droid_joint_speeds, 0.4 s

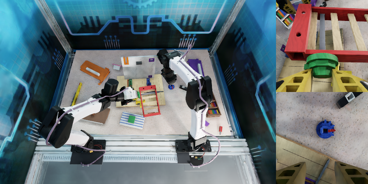R joints 21 118 102 -71 12 83, 395 -188 112, 13 -18 -98, -88 -47 -3, 32. L joints -33 81 37 8 32 41, 268 27 136, 30 -82 -49, -94 -16 -31, 21. Camera -152 -7 942, 48 2 -88, 0 -100 -2

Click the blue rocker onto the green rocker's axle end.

[0.00, 0.00, 0.00, 0.00, 0.01, 0.01, 0.64, 0.00, 0.00, 0.00, 0.00, 0.00, 0.00, 1.00]
